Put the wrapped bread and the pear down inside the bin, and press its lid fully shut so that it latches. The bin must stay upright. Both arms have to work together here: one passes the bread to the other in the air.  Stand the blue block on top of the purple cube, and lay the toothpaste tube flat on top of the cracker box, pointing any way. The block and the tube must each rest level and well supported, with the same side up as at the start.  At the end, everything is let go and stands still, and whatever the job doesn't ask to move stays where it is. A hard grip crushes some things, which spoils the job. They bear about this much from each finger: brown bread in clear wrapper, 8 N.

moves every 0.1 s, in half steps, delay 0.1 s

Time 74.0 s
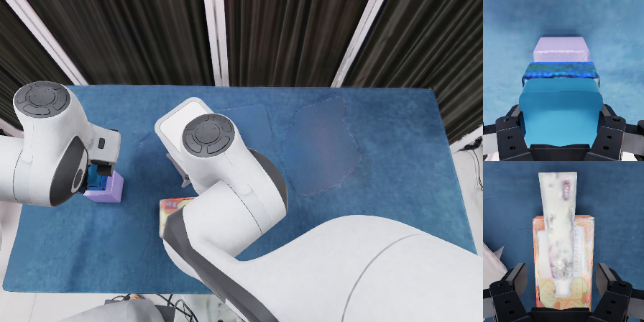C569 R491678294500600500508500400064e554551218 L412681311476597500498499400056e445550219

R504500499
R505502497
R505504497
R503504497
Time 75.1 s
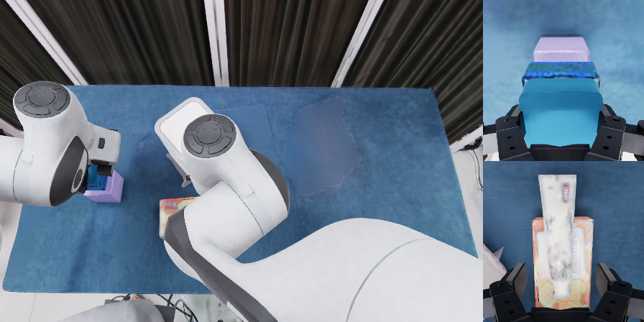C569 R492678293500600500508500400064e554551217 L412681311476597500498499400056e445550219

R497558503 L498512502
R495580505500496500500 L495526503
R492598508498494498500 L491540504
R491600512498494498500 L491548504
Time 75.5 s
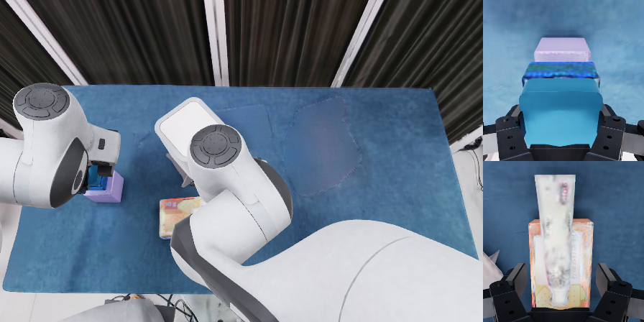C569 R493683292499600501509501400064e554551219 L412682311476597501499501400056e445550220

R489594514 L492552506
R487586513 L496550507
R487576513 L500544508
R487564513 L500532508
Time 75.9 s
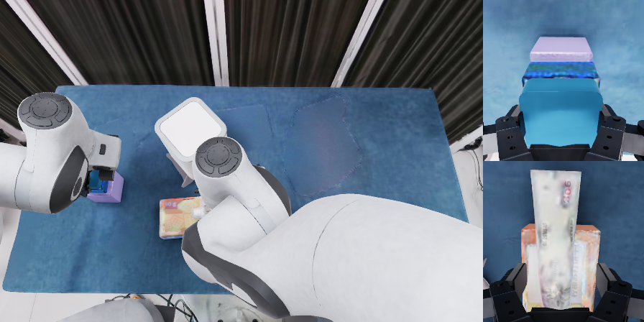C569 R493694293499600500512500401064e551553229 L411687311476597501499501400056e444550224

R487554513 L500522508
R487540513 L498514510
R487530513 L498510510
R486522515500502498460 L497510512498502502527
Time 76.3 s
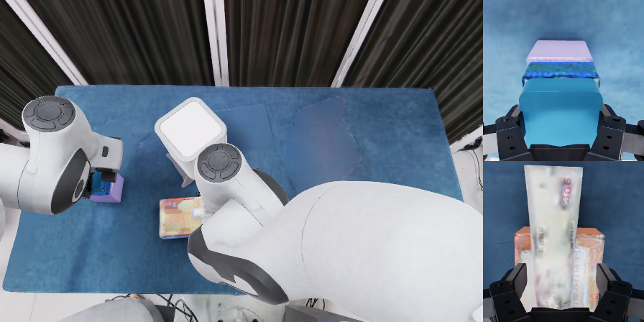C569 R493699292499600500512500401064e549554234 L411689310477597501499501400056e443550227

R486518515502502498460 L498510510498502502527
R487518513500502498460 L498508510498500500527
R488516508500502500460 L498506508498500500522
R492514500498500500467 L499504504498500500509
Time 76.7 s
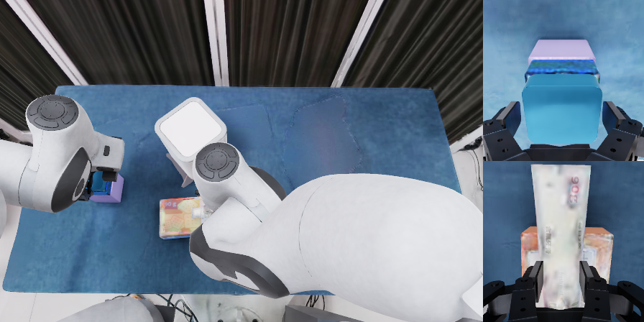C569 R493700294500600501511501401033e549555236 L411690311476597500498500400078e442550229

R492510498498500500468
R492510498498500500468
R492510498498500500468 L501496496
R492510498 L501496496
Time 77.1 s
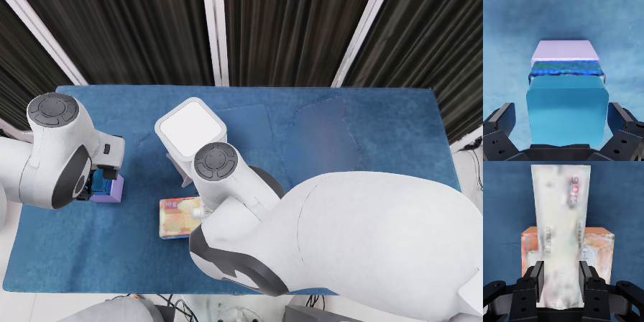C569 R493701294500600501511501401032e549555237 L411691312477597500498499400083e441550230

R492512498 L501496496
R492512498 L499496496
R492512498 L499496496
R492504498 L499488496
R492496498 L499482496
R484482496 L499460496
R476470497 L500438498
R459468493 L502410498
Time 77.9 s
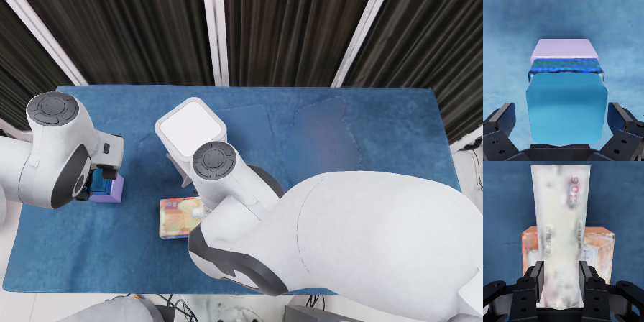C569 R492700295501600501511501401032e548555237 L410689312475597499499498400083e443550227

R442470485498502502490 L509390498
R425476479498504502490 L513390495
R412482474496506501490 L516398493503502495500
R419494476496506499490 L518424492504504493500
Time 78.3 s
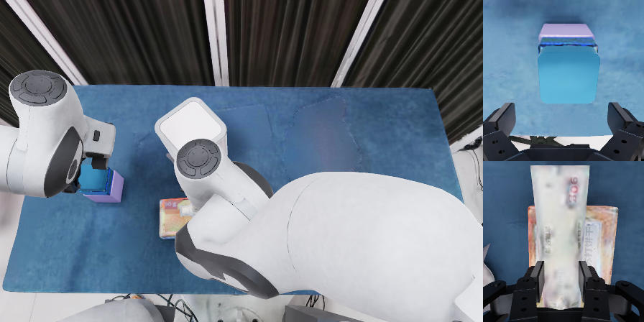C569 R485697295500600502511502401031e547556237 L408676313472596498500498400083e446550219

R431502480 L520448492502504490500
R456514488 L520474492500504490500
R475522494 L520490494499504487500
R490522498 L522498495499502487500
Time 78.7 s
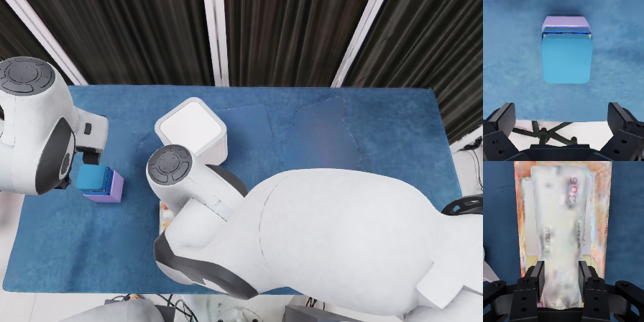C569 R474698292499600501508501400031e544557239 L408668312471596500500500400083e448551210

R496520501 L521500497499502487500
R498512502 L521500497499504487500
R498510502 L521498497498504489500
R498510502 L517498498500502492500
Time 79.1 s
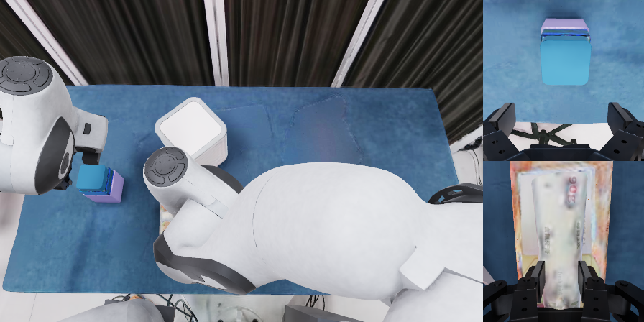C569 R474700292500600500508500400030e543559242 L409668312473596499499499400083e448551210

R498510502 L513496499
R498510502500500500532 L506496499
R498510502500500500532 L502496498
R498510502500500500532
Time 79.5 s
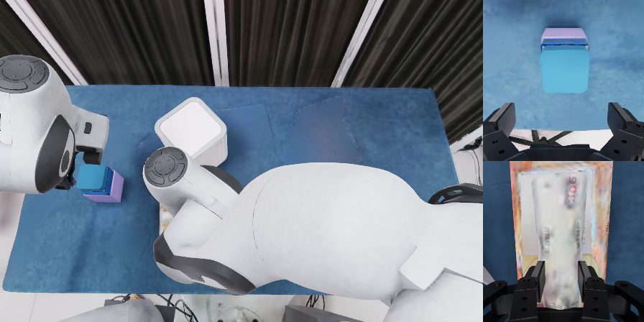C569 R474700292500600500508500400035e542559242 L411668312476597499499499400083e448551209

R498510500500500500523
R498504498500500500512
R498494500
R498488500
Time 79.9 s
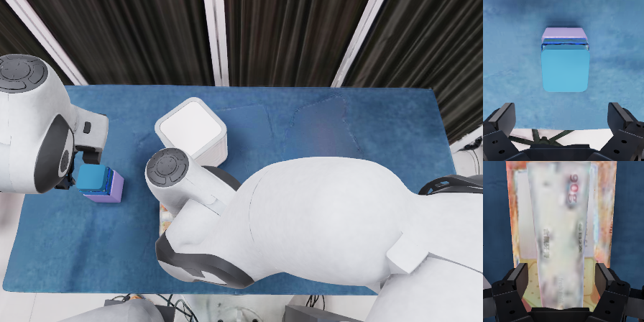C569 R474703292500600499508499400062e541560244 L411668312476597500499499400083e448551209

R500486500
R502488498
R507490497
R507492497
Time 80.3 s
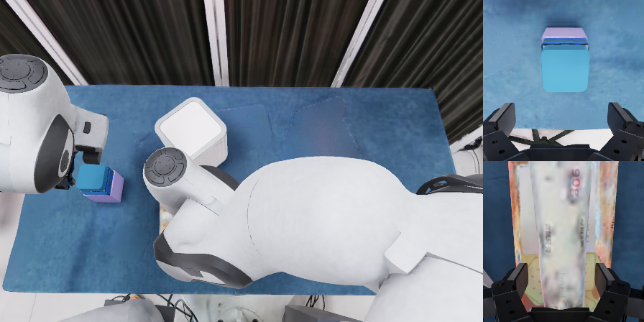C569 R473703292500600500508500400062e541560244 L411668312476597500499499400083e448551209

R507492497
R509486496
R509480496
R508462494
R508446492
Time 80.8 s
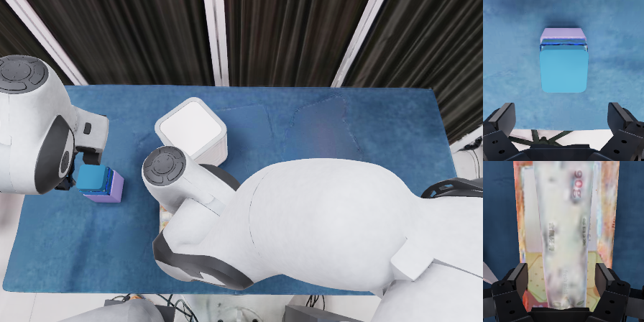C569 R473701293500600501508501400062e542559242 L411668312476597499499499400083e448551209

R507420489
R505402489 Le490500498
R505400489 Le490500498
R506406493495496503500
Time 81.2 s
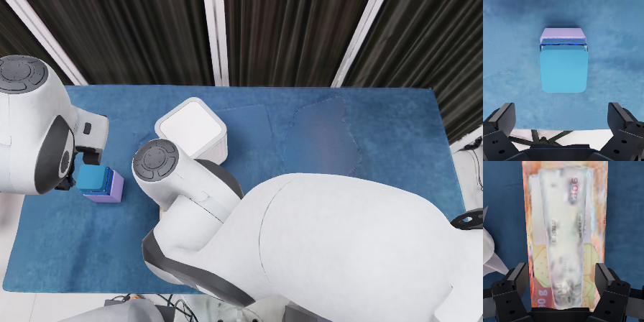C569 R473690293502600502506502400062e545556235 L411668312476597499499499400083e448551209

R506432493495496503500
R503456495493496503500
R501482494493496505500
R497498493491496504500
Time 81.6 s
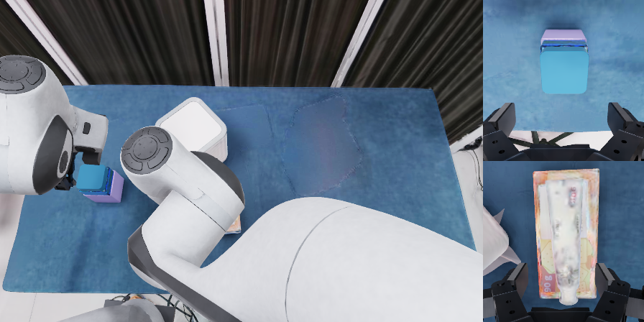C569 R474679293502600504506504400062e549553226 L411668312477597500499499400083e447551209

R497504493491494504500 L496500501
R497506493491496504500
R495506493491496504500
R495506493491496504500
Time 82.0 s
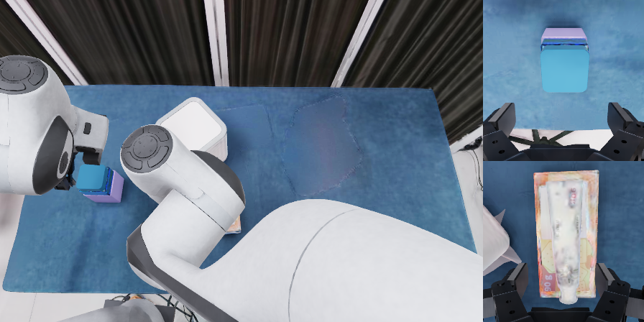C569 R474678292502600504506503400062e549552225 L411668312476597500499500400083e446551208

R497506495493496503500
R497504497495496503500
R496504499
R496504499
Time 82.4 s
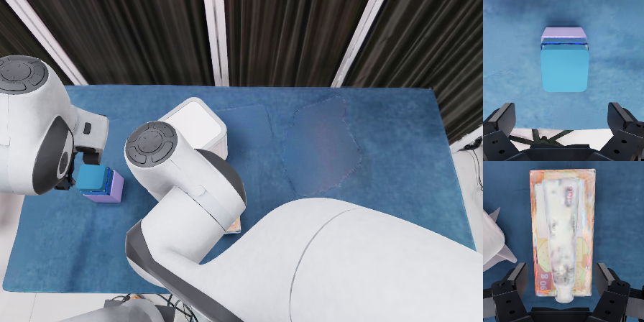C569 R474678292500600501508501400062e549552226 L411668312476597500499500400083e446551208

R496504501
R498504502
R498504502
R498504502
R498502502
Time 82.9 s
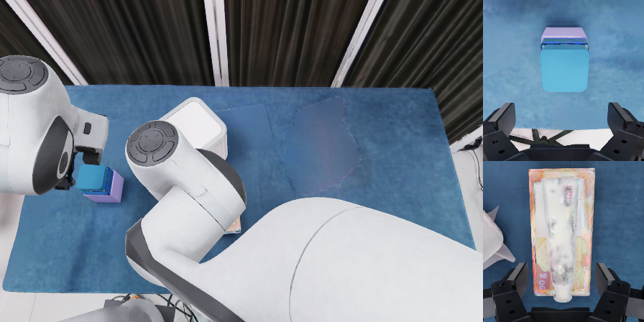C569 R474679291500600500508500400062e549552226 L411668312476597500499500400083e446551208

R498502502
R497500503
R497498503
R497498503
hold
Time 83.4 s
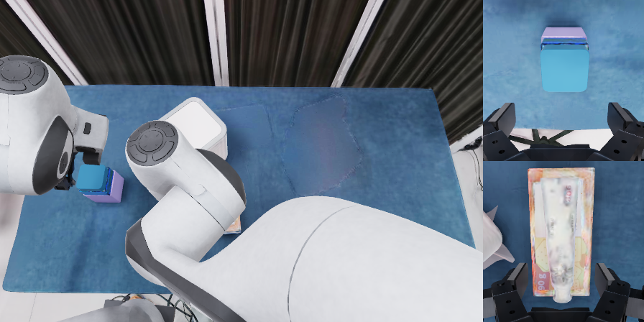C569 R474679292500600500508500400062e549553226 L411668312476597500499500400083e446551208

hold
hold
hold
hold
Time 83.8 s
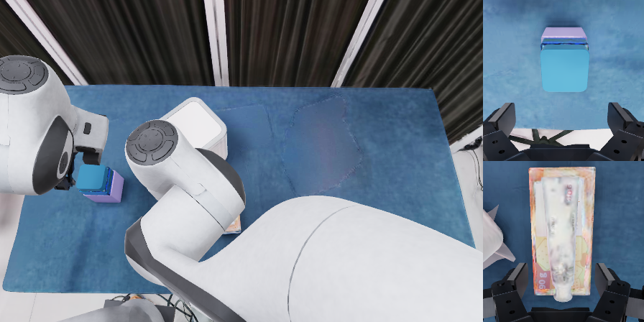C569 R474679292500600500508500400062e549553226 L411668312476597500499500400083e446551208

hold
hold
hold
hold
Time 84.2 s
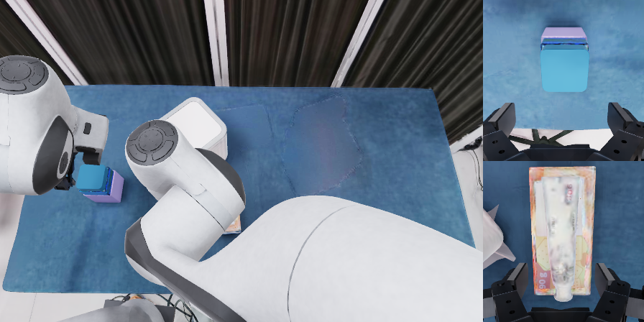C569 R473679292500600500508500400062e549553226 L411668312476597500499499400083e446551209

hold
hold
hold
hold
